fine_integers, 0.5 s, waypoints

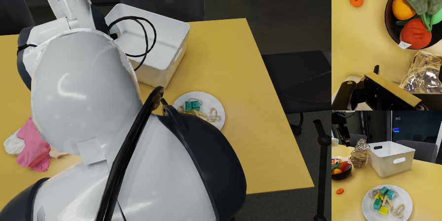R 479 109 216, 3 -3 -100, 42 91 -2, 87. Camera -7 -8 820, 47 -9 -88, -19 -98 0
47865,10928,21602,6600,30380,-390,8740

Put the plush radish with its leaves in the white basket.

48950,14466,17752,8100,30367,-66,8740
